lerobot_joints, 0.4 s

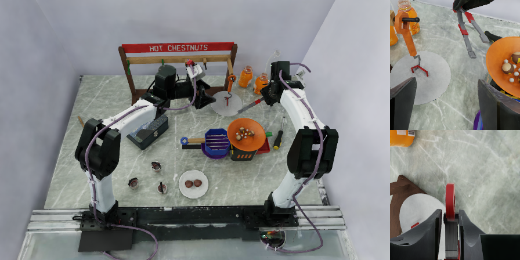R joints 0 101 86 -38 16 60, 458 -324 180, 58 -28 -76, -78 -47 -42, 14. L joints -32 109 84 15 42 5, 409 -74 265, 29 -95 -11, -96 -29 2, 62. Camera -175 17 953, 52 -4 -85, -2 -100 3
{"right_j1.pos": -0.5, "right_j2.pos": 100.8, "right_j3.pos": 85.9, "right_j4.pos": -37.8, "right_j5.pos": 15.8, "right_j6.pos": 60.2, "right_grip.pos": 16, "left_j1.pos": -32.1, "left_j2.pos": 108.8, "left_j3.pos": 83.8, "left_j4.pos": 15.1, "left_j5.pos": 41.6, "left_j6.pos": 4.8, "left_grip.pos": 70}

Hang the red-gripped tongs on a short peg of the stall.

{"right_j1.pos": 4.6, "right_j2.pos": 97.8, "right_j3.pos": 80.5, "right_j4.pos": -27.1, "right_j5.pos": 8.1, "right_j6.pos": 52.7, "right_grip.pos": 0, "left_j1.pos": -33.6, "left_j2.pos": 105.5, "left_j3.pos": 78.3, "left_j4.pos": 21.4, "left_j5.pos": 30.6, "left_j6.pos": -11.1, "left_grip.pos": 69}
